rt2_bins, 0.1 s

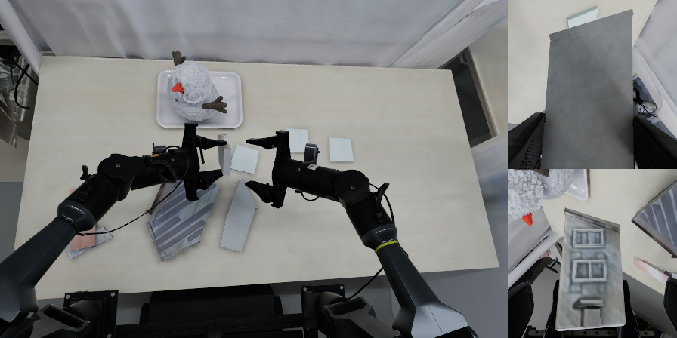R 331 -82 253, 37 73 -58, -83 -2 -56, 92. L 345 -7 240, 33 -80 -50, 84 1 54, 62. Camera 154 -1 871, 25 -13 -96, -1 -99 13

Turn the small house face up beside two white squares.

0 128 128 128 128 128 128 23 128 128 128 128 128 128 201
